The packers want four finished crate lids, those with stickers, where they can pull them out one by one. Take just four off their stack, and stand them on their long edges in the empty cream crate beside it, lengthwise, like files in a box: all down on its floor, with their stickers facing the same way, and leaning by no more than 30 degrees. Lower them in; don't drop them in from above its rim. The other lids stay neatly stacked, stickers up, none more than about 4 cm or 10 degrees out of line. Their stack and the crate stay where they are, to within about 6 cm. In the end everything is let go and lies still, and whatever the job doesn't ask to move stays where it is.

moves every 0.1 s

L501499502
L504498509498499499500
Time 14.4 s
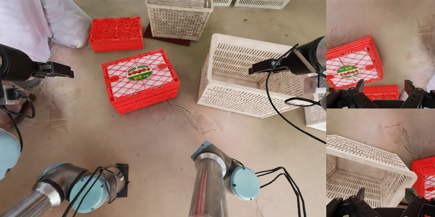C567 R590590329496589545400499493087 L416586320498588548400499497088

L509496520496499499500
L516493533493498498500
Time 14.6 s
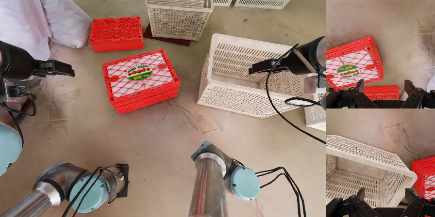C567 R590590329496589545400499493087 L417586321498589546400500496088

L522493548491497498500
L529494563488496497500
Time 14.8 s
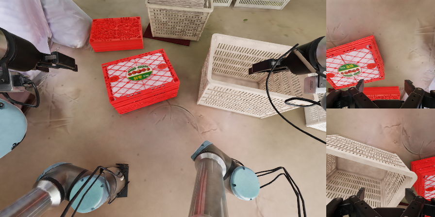C567 R590590329496589545400499493087 L419585326498590543400500495088

L535499577486494496500
L540507590484493496500
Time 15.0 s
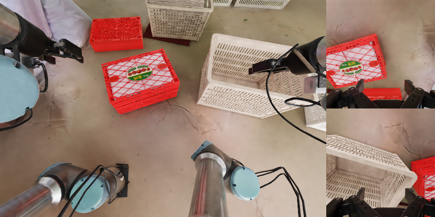C567 R590590329496589545400499493087 L421584333499592539400501494088

L544517600482492496500
L547529609481492496500
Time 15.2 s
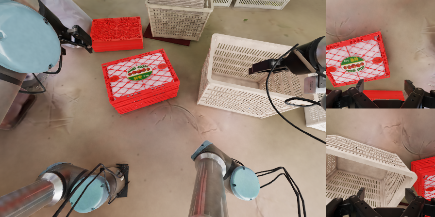C567 R590590329496589545400499493087 L427586347499595531401503490088

L549543614480491496500
L538538588484493497500
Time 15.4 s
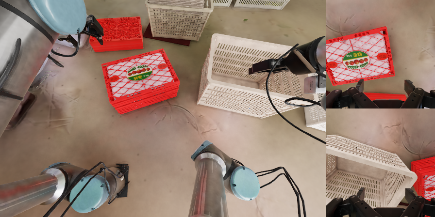C567 R590590329496589545400499493087 L433590360500597523401504486088

L538549589484492497500
L538560588483492497500
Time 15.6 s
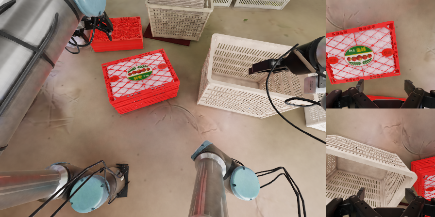C567 R590590329496589545400499493087 L437595371501599517402504483088

L540574593482491497500
L531562573486493498500
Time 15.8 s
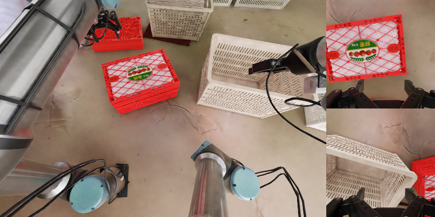C567 R590590329496589545400499493087 L442603382502600510402504479088

L531571571486492498500
L529577566486492499500
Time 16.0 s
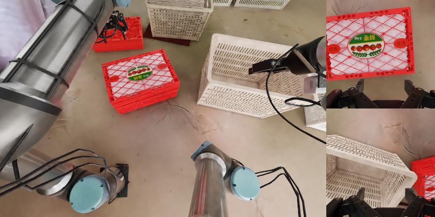C567 R590590329496589545400499493087 L445611391503600504403503476088

L529584565485492499500
L527587560485492499500
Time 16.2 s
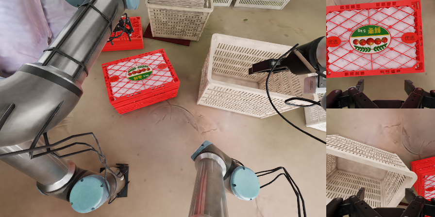C567 R590590329496589545400499493087 L448621398503600498404502472088

L523582552487493499500
L519571541489494499500
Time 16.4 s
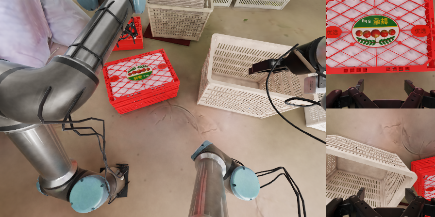C567 R590590329496589545400499493087 L451631405504600492405501469088

L513554529492495500500
L508536518495497500500
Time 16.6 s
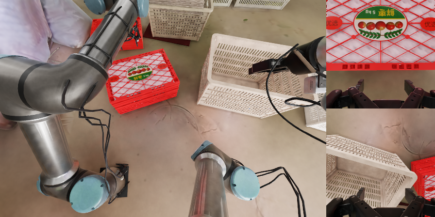C567 R590590329496589545400499493087 L453638409504599488406500467088

L505521510497498500500
L503511505
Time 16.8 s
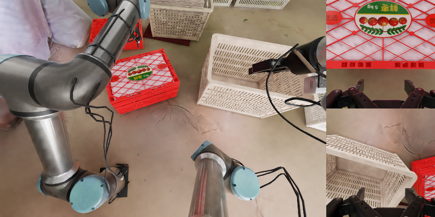C567 R590590329496589545400499493087 L454641411504599487406500466088

L501506503
L501503502
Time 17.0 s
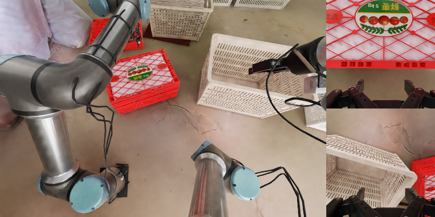C567 R590590329496589545400499493087 L454642411504599487406500466088

hold
hold
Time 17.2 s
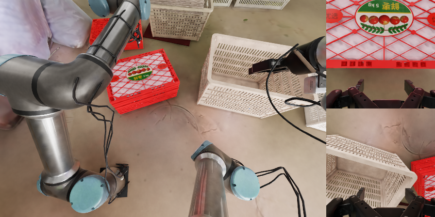C567 R590590329496589545400499493087 L454642411504599487406500466088

hold
hold
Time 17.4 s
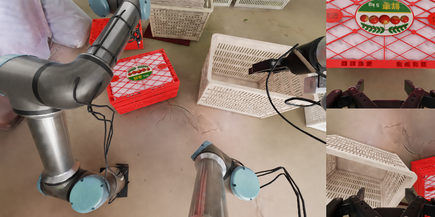C567 R590590329496589545400499493087 L454642411504599487406500466088

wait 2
R500500501
R498501504
R496503508501502501500
R492505514502503502500
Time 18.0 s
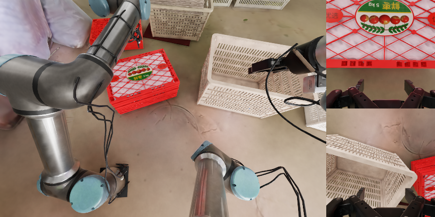C567 R590590330496589546400499493087 L454642411504599487406500466088

R488508520502504503500
R483510525503505504500
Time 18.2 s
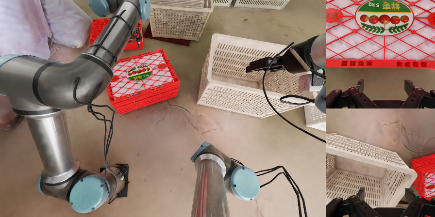C567 R589590331495589546400498494087 L454642411504599487406500466088

R477513530504506505500
R470515535505507506500
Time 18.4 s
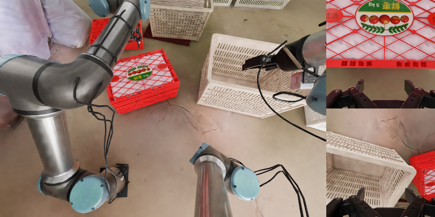C567 R586592335495588548400496497087 L454642411504599487406500466088

R463517539505508507500
R455519541506509509500
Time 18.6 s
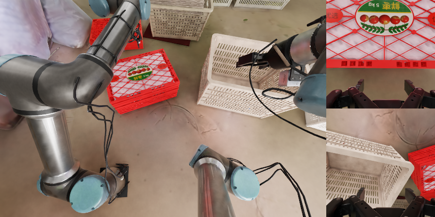C567 R582594340494586550400493500087 L454642411504599486406500466088

R446521542506509511500
R437522541507510512500
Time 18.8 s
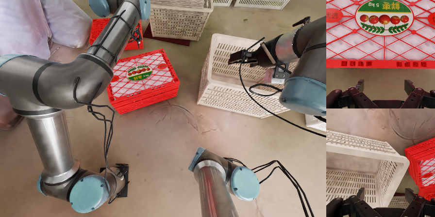C567 R576596345492585552401489504087 L454642411504599486406500466088

R427524539507510514500
R418525536508510516500
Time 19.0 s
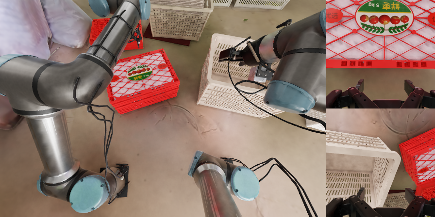C567 R568599349490583555402483507087 L454642411504599486406500466088

R409526531508510518500
R402526524507509520500
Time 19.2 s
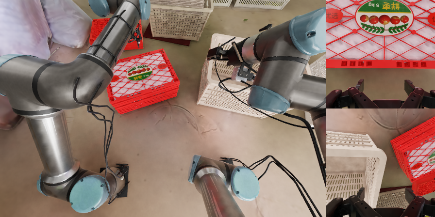C567 R557602353486580558404476511087 L454642411504599487406500466088

R395526516507509522500
R390526507506508524500
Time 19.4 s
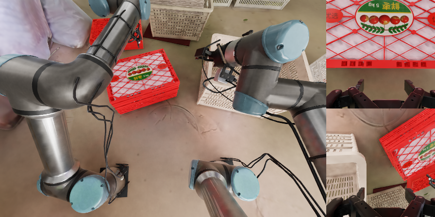C567 R545605356482577561407467514087 L454642411504599487406500466088

R386526498505508526500
R384525488503507527500
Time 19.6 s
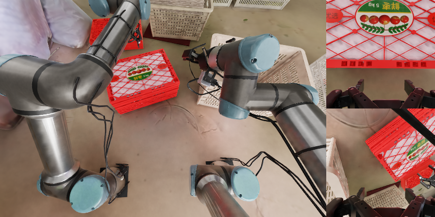C567 R531608356476573564411457516087 L454642411504599487406500466088

R384524478502506528500
R386523468500505529500
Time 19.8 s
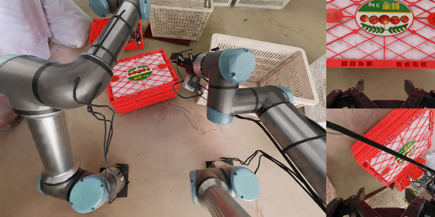C567 R517611354469570565417447518087 L454642411504599487406500466088

R389522459499504529500
R394521451498504529500
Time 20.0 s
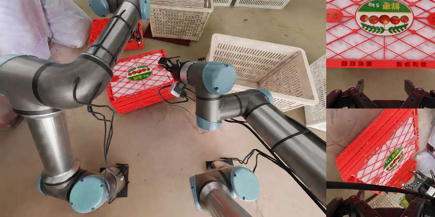C567 R504613349462566565424437519087 L454642411504599487406500466088

R401519445496503529500
R408517440495502528500
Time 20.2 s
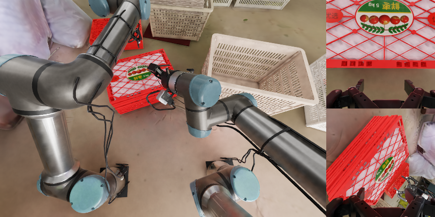C567 R492616343456562565433429521087 L454642411504599487406500466088

R417515438494501527500
R426514437493500525500
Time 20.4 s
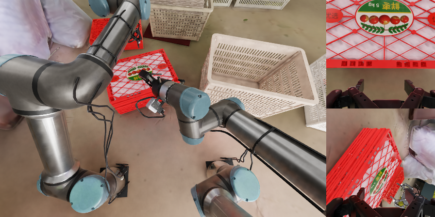C567 R482618335449558564441423524087 L454642411504599487406500466088

R435512438493500523500
R444510442493500521500
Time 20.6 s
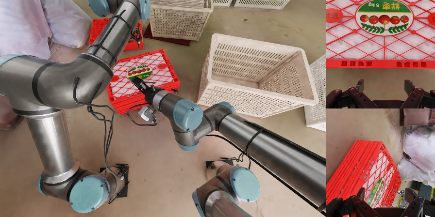C567 R474619328444555562449418526087 L454642411504599487406500466088

R453509447493500518500
R462507454494499515500
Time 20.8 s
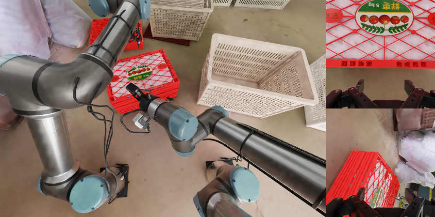C567 R468620321439552560456415529087 L454642411504599487406500466088

R471506462495499512500
R480504472496499509500
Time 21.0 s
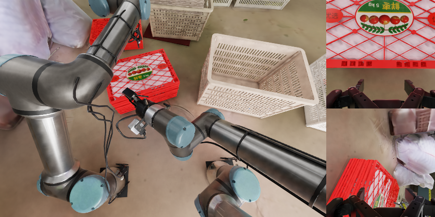C567 R464621316436550559460413530087 L454642411504599487406500466088

R488503482498500506500
R493502490498500503500
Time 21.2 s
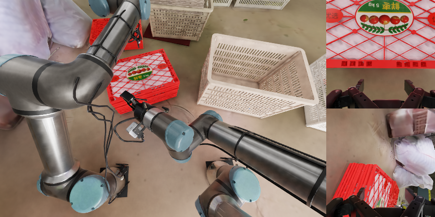C567 R462621314435549558463413531087 L454642411504599487406500466088

R497501495
R499501497
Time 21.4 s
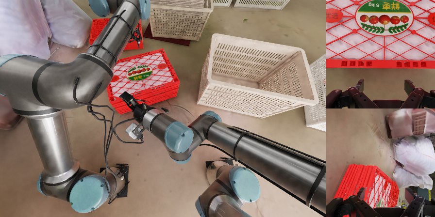C567 R462621313435548558464413532087 L454642411504599487406500466088

hold
hold
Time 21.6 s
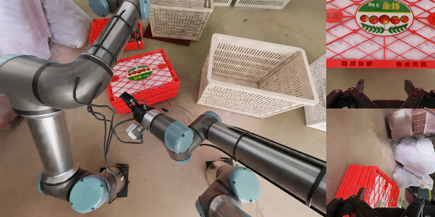C567 R462621313435549558464413532087 L454642411504599487406500466088

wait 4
R500501503501501500500
R501505509502503501500
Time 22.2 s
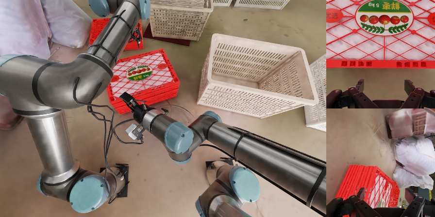C567 R462621313435549558464413532087 L454642411504599487406500466088

R502512519503506501500
R504520529504509502500
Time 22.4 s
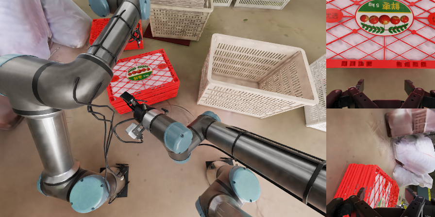C567 R462623314436548560465412532087 L454642411504599487406500466088

R507529538506513502500
R511536544507516503500
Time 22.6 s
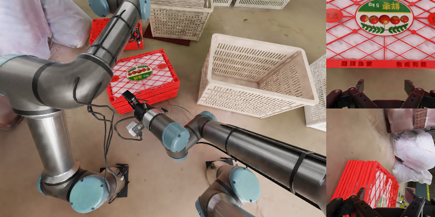C567 R463626319438546564467411532087 L454642411504599487406500466088

R516543548508519504500
R522547547509521505500
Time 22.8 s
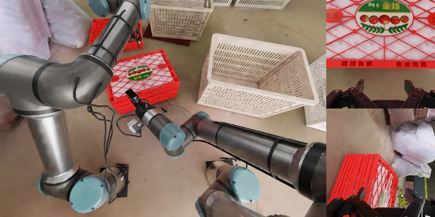C567 R464631324443543570470410532087 L454642411504599487406500466088

R527550544510522506500
R532551538510522507500
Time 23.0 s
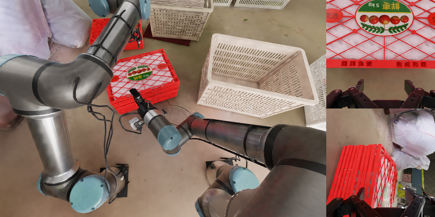C567 R467637330449539576475408530087 L454642411504599487406500466088

R535550531510522507500
R537547524509521507500
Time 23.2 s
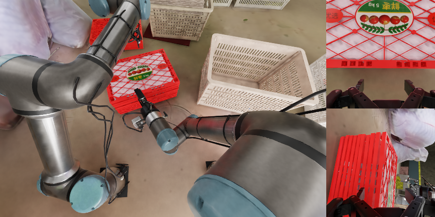C567 R471643334455534582481406529087 L454642411504599487406500466088

R536542517508518507500
R532535511506515506500
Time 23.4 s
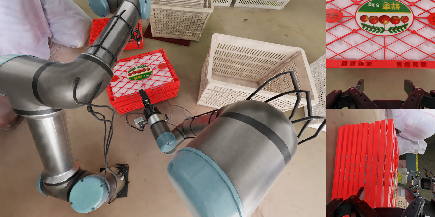C567 R475648337461530587486405527087 L454642411504599487406500466088

R524526507505511505500
R516517504503507503500
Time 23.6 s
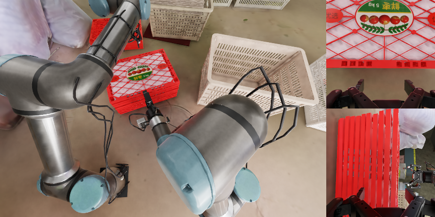C567 R479652338465528589489404525087 L454642411504599487406500466088

R509510502502504502500
R505505501
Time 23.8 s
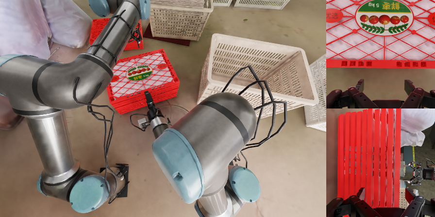C567 R480653338466527590491404525087 L454642411504599487406500466088

R502502501
hold
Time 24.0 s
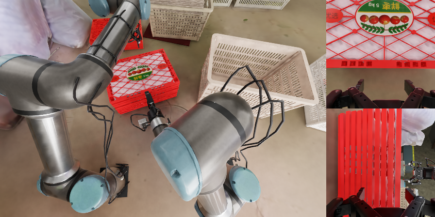C567 R480653338467526591491403525087 L454642411504599487406500466088

hold
hold
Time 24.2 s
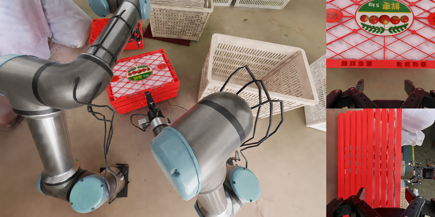C567 R481653338467526591491403524087 L454642411504599487406500466088

hold
hold
L500506499500500500467
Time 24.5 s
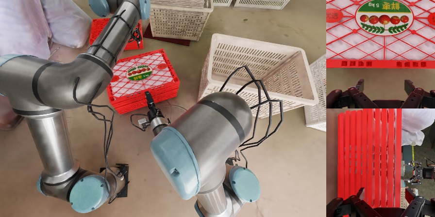C567 R480653338467526591491403524087 L454642411504599487406500466088

L500511499500500500467
L500517499500500500467
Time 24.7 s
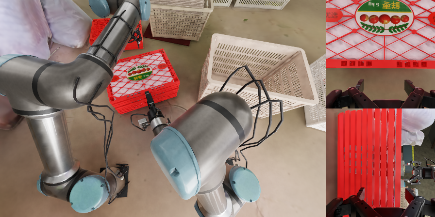C567 R480653338467526591491403524087 L454643411504599487406500466083

L499521499
L499522500500500500477
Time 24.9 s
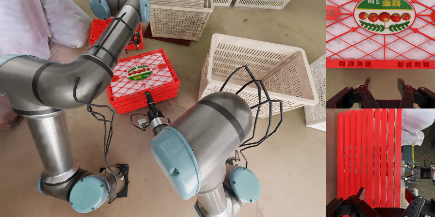C567 R480653338467526591491403524087 L454645411504599487406500466058

L499523500500500500493
L500524500
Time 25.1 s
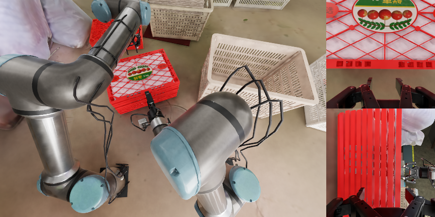C567 R480653338467526591491403524087 L454648411505599487406500466055

L500526500
L499526499
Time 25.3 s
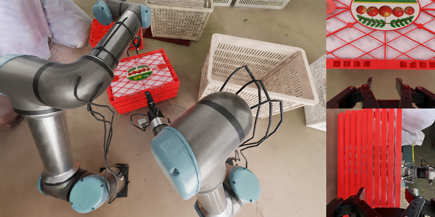C567 R480654338467526591491403524087 L454651411505599487406500466055

L499526499
L499526499
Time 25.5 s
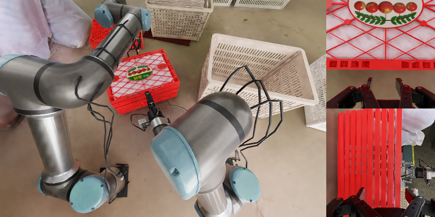C567 R480654338467526591491403524087 L454653411505599487406500466055

L499526499
L500524497
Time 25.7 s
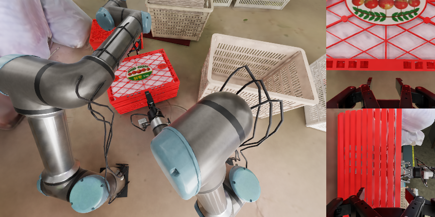C567 R480653338467526591491403524087 L454656411505599487406500466055

L501522494
L503517489
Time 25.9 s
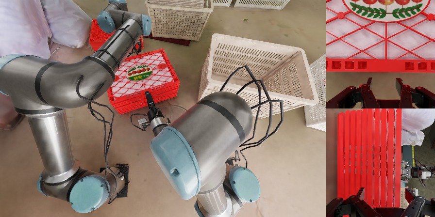C567 R480653338467526591491403524087 L454658411505599487406500466055

L505512485
L507506482
